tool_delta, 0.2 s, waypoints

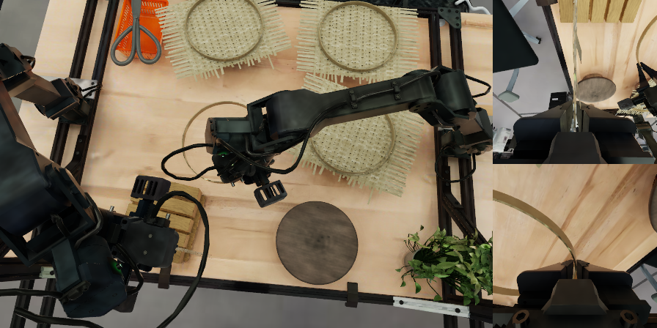R 0 722 164, -25 95 -20, 43 -8 -90, 2. L -115 566 14, 49 86 -12, 24 0 97, 2. Camera 829, 1 97 25, 100 -1 0

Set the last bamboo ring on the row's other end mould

R589581436481505405498 L465500506507480571498
